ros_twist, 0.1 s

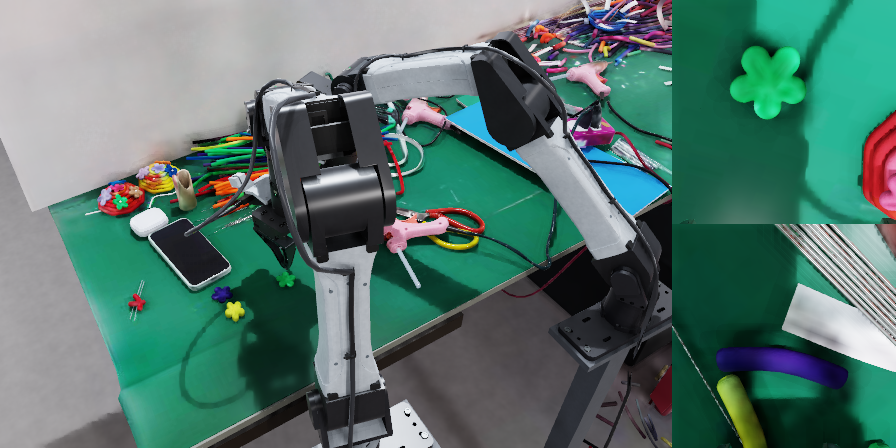R 434 20 14, 11 12 -99, 75 -66 0, 25. L 291 162 77, -4 0 -100, 33 -94 -2, 51. Camera -327 428 756, 64 -35 -68, -48 -88 -1

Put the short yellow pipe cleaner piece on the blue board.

right_twist: {linear: {x: 0.000, y: 0.000, z: 0.000}, angular: {x: 0.00, y: 0.00, z: 0.00}}
right_gripper: {position: 0.025}
left_twist: {linear: {x: 0.013, y: 0.002, z: -0.030}, angular: {x: 0.00, y: 0.00, z: 0.00}}
left_gripper: {position: 0.051}
